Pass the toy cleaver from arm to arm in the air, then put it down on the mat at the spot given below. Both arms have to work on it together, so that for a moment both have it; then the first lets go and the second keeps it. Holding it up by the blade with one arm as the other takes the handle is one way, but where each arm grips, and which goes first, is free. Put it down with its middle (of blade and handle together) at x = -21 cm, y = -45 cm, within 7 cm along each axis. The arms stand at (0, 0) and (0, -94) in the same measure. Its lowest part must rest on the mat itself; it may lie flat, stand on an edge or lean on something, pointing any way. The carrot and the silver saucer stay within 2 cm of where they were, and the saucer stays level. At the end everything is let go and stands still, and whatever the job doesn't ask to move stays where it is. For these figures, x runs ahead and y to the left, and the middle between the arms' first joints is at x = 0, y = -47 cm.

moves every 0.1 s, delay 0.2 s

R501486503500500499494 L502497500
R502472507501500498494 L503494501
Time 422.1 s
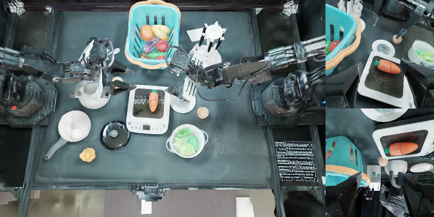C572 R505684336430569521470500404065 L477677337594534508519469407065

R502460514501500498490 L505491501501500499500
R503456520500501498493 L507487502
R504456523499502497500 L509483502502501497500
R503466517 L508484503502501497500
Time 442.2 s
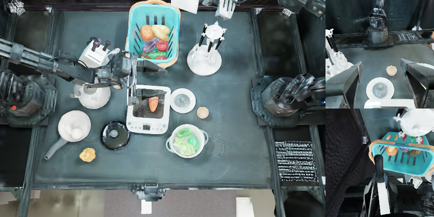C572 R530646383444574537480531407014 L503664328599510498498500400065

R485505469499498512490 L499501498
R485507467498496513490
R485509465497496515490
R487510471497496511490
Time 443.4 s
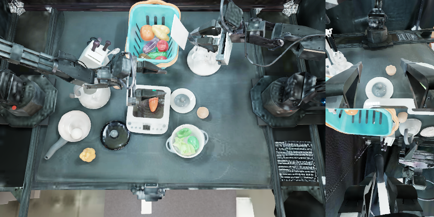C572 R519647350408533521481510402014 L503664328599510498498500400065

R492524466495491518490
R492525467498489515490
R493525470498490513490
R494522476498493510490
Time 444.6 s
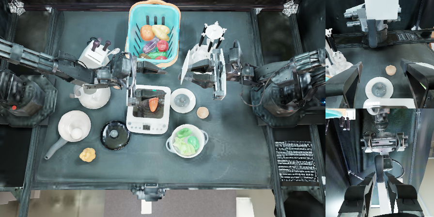C572 R514656329401489501500493400014 L503664328599510498498500400065

R500516489498496502490
R501516492499497500490
R501514495
R501513495500498497490
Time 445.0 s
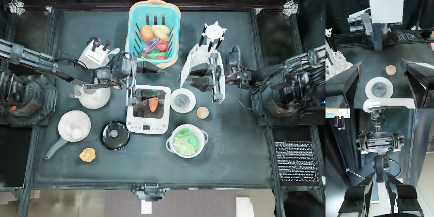C572 R514657327401483499502491400014 L503664328599510498498500400065

R501512495500498496490
R502512495500499496490
R502513496500499496490
R501509496
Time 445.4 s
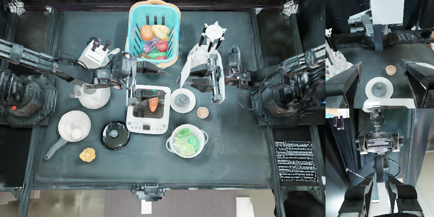C572 R514658327401485498503491400014 L503664328599510498498500400065

R500506499
R500503499
hold
hold
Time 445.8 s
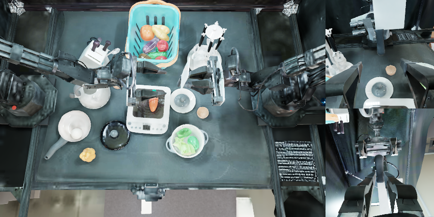C572 R514660326401486498503491400014 L503664328599510498498500400065

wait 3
L509500500499500500471
L516500498498500500471
L520499498498501500483
L519497498
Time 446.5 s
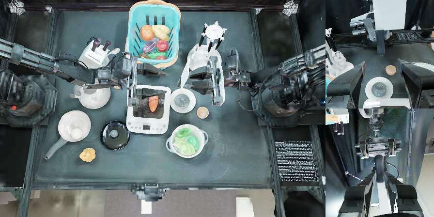C572 R514661326401487498503491400014 L505665328599510498498499400038

L514497498
L512497500
L511497501
L512498500
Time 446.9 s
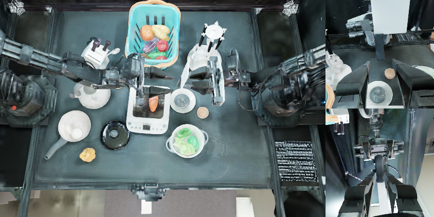C572 R514661326401487498503491400014 L510665327599511497497498400037

L512498500
L509498500
L507498500
L507497500
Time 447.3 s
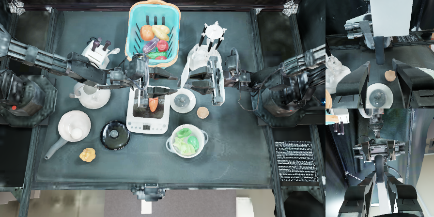C572 R514661326401487498503491400014 L512666327599511497497498400037

L506497500499500499463
L505497500499500499463
L503496500499500499477
L503496500499500499485
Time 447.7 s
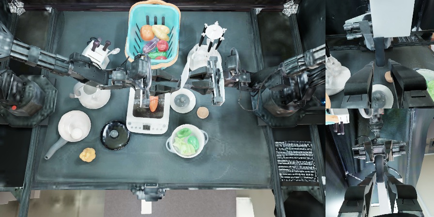C572 R514661326401487498503491400013 L513666327599511497497498400016

L503496500499500499485
L503496500499500499485
L503495501
L503496501
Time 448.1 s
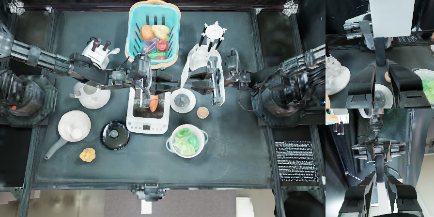C572 R514661326401487498504491400013 L513666327599511497497498400016

L503495501
L503496501
L503496501
L503496501
L503495501
L503496501
L503495500
L503495501
L503495501
L503496501
L503496501
L503495501
L502495501
L502496501
R500499501499500501526 L502495501
R500499500500500501526 L503495501
R500499500500500500520 L502496501
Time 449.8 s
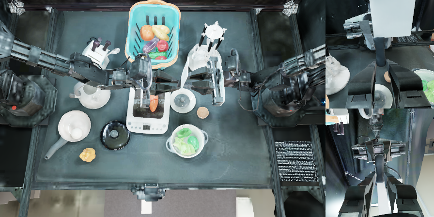C572 R514661326401487498504491400027 L514665327599510497497497400016

hold
L499501501
R500498501
L499502501
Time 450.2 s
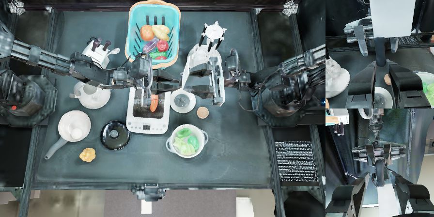C572 R514661326401487498504491400038 L514665327599510497497497400016

R512500501500500501512 L497503498500500503490
R525502500500500501512 L494505494501501507490
R536505500500500500522 L489506490501502511490
R541508500499500499516 L486504484501503513490
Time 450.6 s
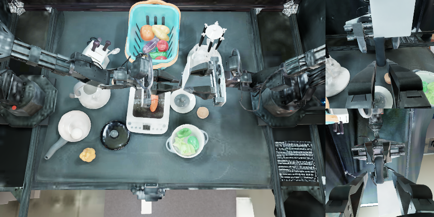C572 R517660326401486497504491400049 L514667327599514497497497400016

R532508501499500499508 L488502483501503510490
R531508501 L486504480502504513490
R532509501 L483507478502505517490
R528508501 L480506475503506519490
